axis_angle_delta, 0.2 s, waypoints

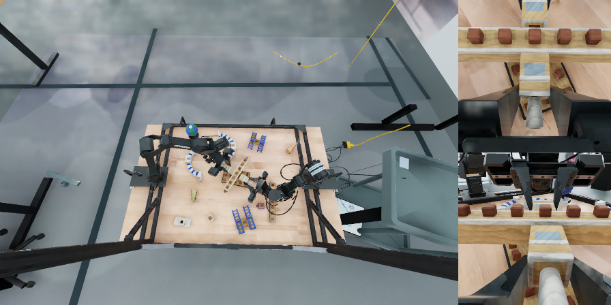R -26 -73 79, 52 84 -17, 85 -53 -1, 31. L 41 35 82, -35 -54 -77, -85 53 1, 31. Camera -290 22 1046, 41 1 -91, 2 -100 0

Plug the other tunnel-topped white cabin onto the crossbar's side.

right position: 0.2 -0.1 0.0; rotation: 0.07 -0.75 -0.66 0.3; gripper: 0.0
left position: -0.1 0.0 0.0; rotation: 0.90 -0.29 0.33 0.5; gripper: 0.0
